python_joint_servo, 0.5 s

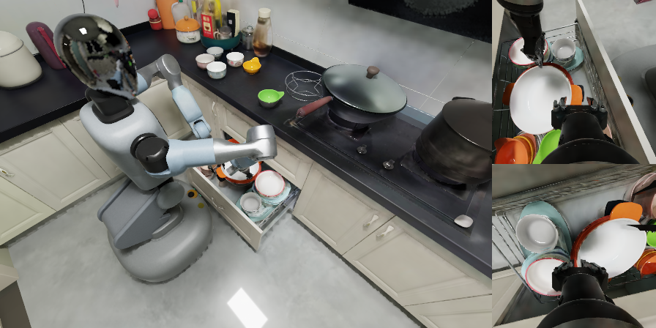R joints -145 -53 63 102 -29 -13 -29, 442 -216 226, 34 2 -94, 22 97 10, 20. L joints 150 74 -72 -99 -62 20 3, 333 -55 232, 0 -39 -92, -97 22 -10, 66. Camera -108 -725 1334, 43 43 -79, 72 -70 1
right.servo_j([-2.533, -0.932, 1.104, 1.787, -0.499, -0.229, -0.508])
right.gripper.move(0.020)
left.servo_j([2.613, 1.292, -1.262, -1.733, -1.085, 0.351, 0.058])
left.gripper.move(0.066)

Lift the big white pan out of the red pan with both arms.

right.servo_j([-2.572, -0.956, 1.111, 1.728, -0.502, -0.215, -0.482])
left.servo_j([2.668, 1.320, -1.287, -1.682, -1.080, 0.366, 0.051])
